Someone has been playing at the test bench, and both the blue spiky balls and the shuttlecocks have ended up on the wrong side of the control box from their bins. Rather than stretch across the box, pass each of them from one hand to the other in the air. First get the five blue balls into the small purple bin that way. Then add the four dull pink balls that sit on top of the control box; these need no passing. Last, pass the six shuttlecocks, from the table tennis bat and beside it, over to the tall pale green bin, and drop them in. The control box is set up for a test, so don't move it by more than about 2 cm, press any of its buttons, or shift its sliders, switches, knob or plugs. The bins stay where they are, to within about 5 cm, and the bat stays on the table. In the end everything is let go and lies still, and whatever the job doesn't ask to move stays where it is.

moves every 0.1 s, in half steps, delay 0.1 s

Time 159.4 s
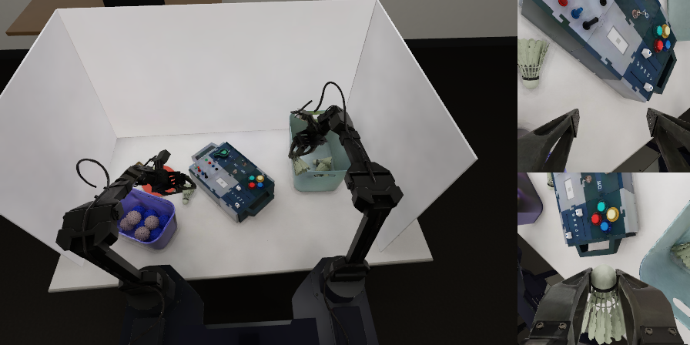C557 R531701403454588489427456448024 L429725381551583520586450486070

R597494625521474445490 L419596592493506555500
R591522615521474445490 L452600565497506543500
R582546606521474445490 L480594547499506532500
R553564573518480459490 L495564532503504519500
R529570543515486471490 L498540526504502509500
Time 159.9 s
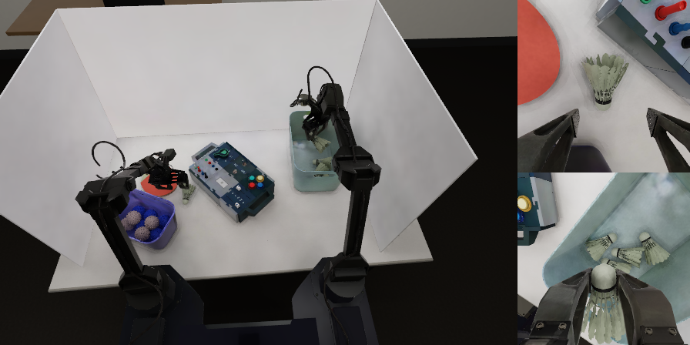C557 R549710427493600496430492429024 L418747390526596512596476484070

R514552522511494483490 L498512523507500503500
R509540506504498492490 L497498521507498503500
R504516502 L499490520507498503500
R504504499 L499488520506498501500
R503494498 L499488520507498500500
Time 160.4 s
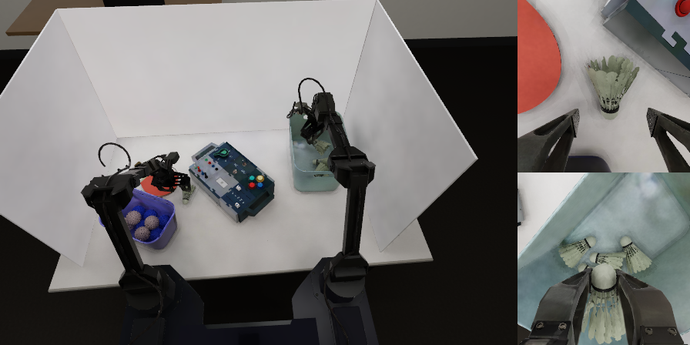C557 R551719430499600499432499427024 L418750391524596511596478484070

R503492498 L500488519507498500500
R504492499 L500490514
R503492498 L501490512
R502490499 L502494506
R503488501 L501494504
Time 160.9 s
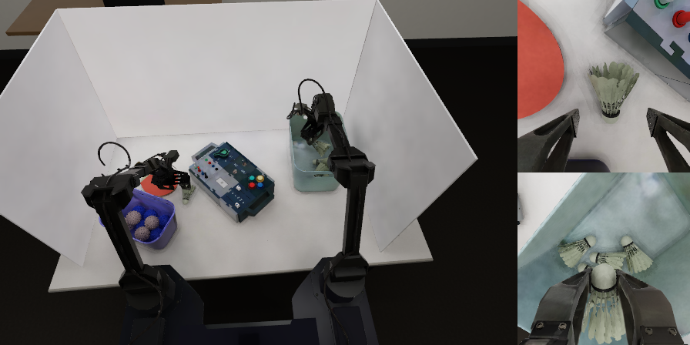C557 R551720429500600499432499427024 L418749393524596514596478484070

R501488502 L501496502
R500488500 L499496503
R500490500 L498496501
R501494502
hold
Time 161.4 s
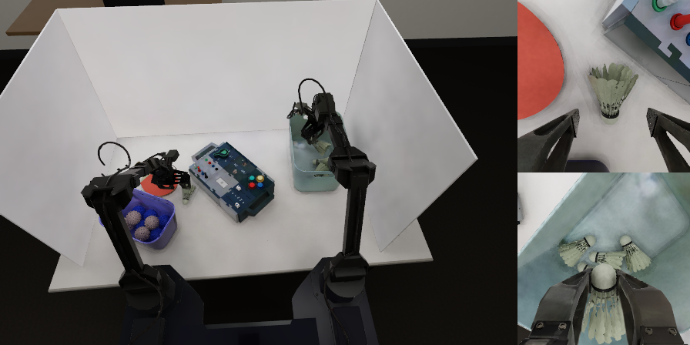C557 R551718429500600500432500427024 L418749393524596514596478484070

hold
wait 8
R500498500500500500540 L503508501
R500500500500500500540 L504516502
R501500502500500500537 L508534504500498500500
R500500500500500500518 L513554506498496501500
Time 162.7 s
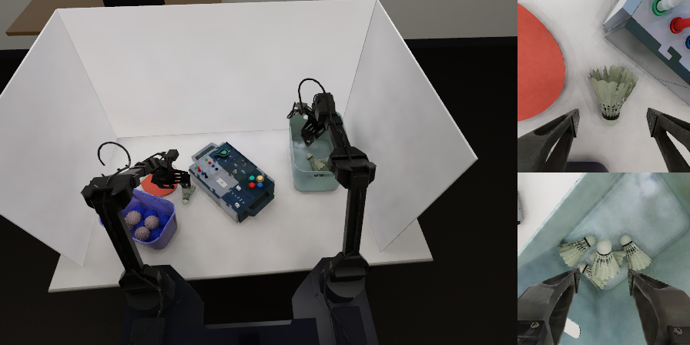C557 R551718429500600500432500427065 L418750394524596516596478485070

R498488501500500500506 L515560504
R498474501 L517556503
R490454481 L509544503
R480440458 L508534502
R453446418501508516483 L506522501
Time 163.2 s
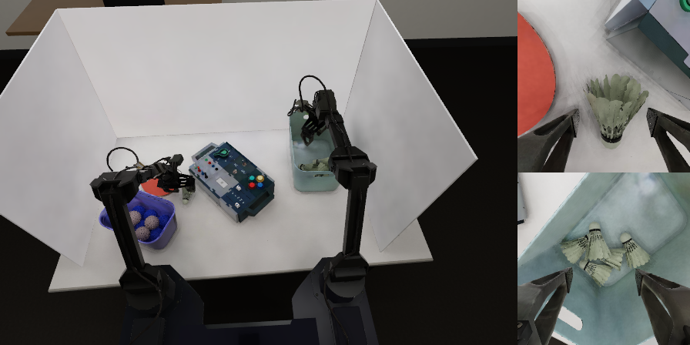C557 R551711427500600500431500428069 L420760395523596516597479487070

R432468387498514533483 L504514499
R426488374496522548490 L502510499
R429502374493526555500 L501508497
R433512377491530559500 L502510496497502499460
R437516379492532560500 L502510499499502498460
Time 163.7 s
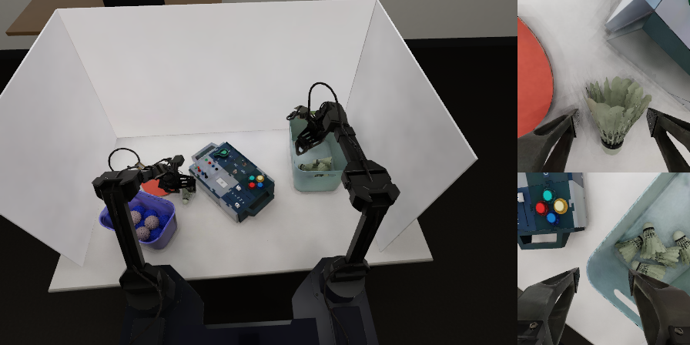C557 R535705402467594502425475439054 L421761396523596515597479487057

R436518377492532560500 L503508498499502498472
R434518378492532560500 L501504497500500500488
R435518380490532562500 L499504498500498500488
R435520380490532562500 L499502498500498500488
R435520380489532563500 L497492495
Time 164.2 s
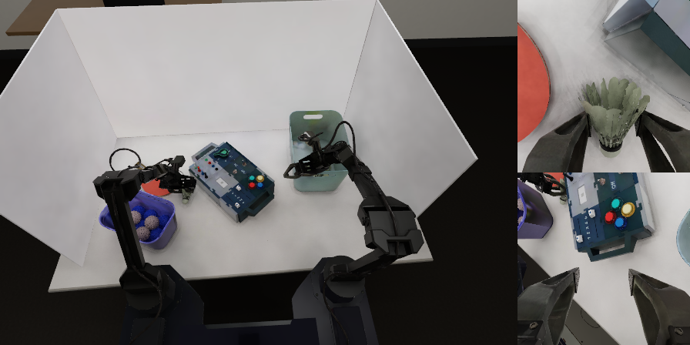C557 R521705375430570512433440457054 L421761396524596515597478486042

R434520383488532561500 L497478495
R434522385488532561500 L504444488499500498490
R431522385488532561500 L512414482499500496490
R429526396485524550500 L548398461500502478490
R431528407485520539500 L582396443499504462490
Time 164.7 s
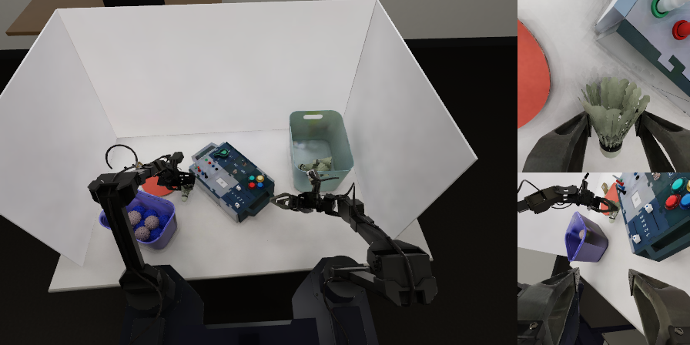C557 R506705352410533529459414469054 L424750393528595515595474486042

R447530442486512522500 L610406430499506451490
R462534468487506509500 L623414426498506446490
R485532491487506502500 L630424424496506443490
R496532493489502498500 L632426424496506443490
R503530491489500495500 L632428424497506442490
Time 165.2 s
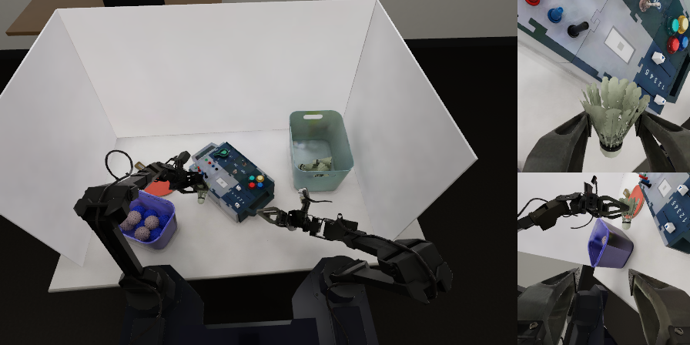C557 R497706346409523534468409473054 L450731379563576513577439482042

R502530489489500495500 L632430424497506442490
R502530489489500495500 L630430424496506443490
R502528489491498497500 L630430424496506443490
R502522489495498496500 L612438431496504455490
R501512494 L597446440497504463490
